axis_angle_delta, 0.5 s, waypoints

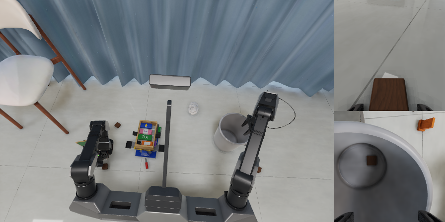R 336 -490 286, -18 29 -94, -97 10 22, 65. L 131 510 12, -30 70 -65, 91 41 1, 56. Camera -122 -13 1284, 49 1 -87, 6 -100 2

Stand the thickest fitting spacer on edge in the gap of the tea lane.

right position: -0.1 -0.2 0.0; rotation: -0.18 -0.25 -0.95 0.2; gripper: 6.5
left position: -0.1 0.2 0.0; rotation: 0.14 0.39 0.91 0.2; gripper: 5.2
